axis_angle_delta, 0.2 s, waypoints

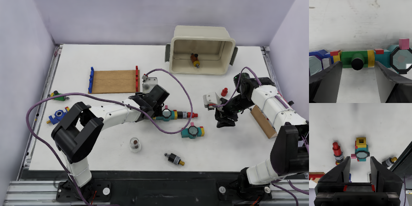R 249 -216 117, -1 57 -82, -100 -2 0, 42. L 326 59 67, 66 -1 -75, 1 -100 2, 50. Camera -184 49 954, 52 -1 -85, -1 -100 1

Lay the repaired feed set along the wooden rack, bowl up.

right position: 0.0 0.0 0.0; rotation: -0.01 -0.31 0.95 0.1
left position: 0.0 0.0 -1.3; rotation: 0.41 0.87 -0.26 1.7; gripper: 5.0
